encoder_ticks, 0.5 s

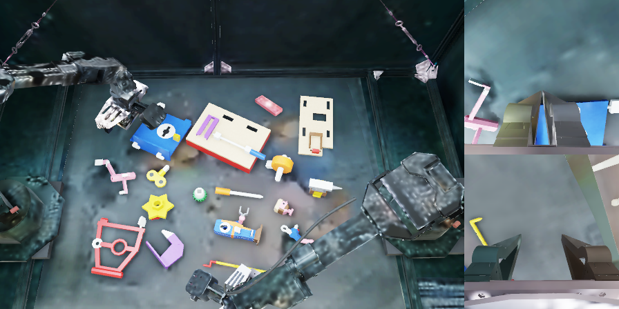R joints 27 29 -6 0 66 57, -222 -54 48, 1 0 -100, -87 49 -1, 55. L joints 45 13 26 -1 59 75, 236 238 41, -11 7 -99, 86 -50 -13, 0. Camera -313 -21 961, 45 -1 -89, -1 -100 1
2355,2383,1980,2048,2801,2700,55,2560,2191,2339,2036,2716,2904,0

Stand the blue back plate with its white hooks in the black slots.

2355,2383,1980,2048,2801,2700,55,2481,2175,2282,2022,2784,2807,24
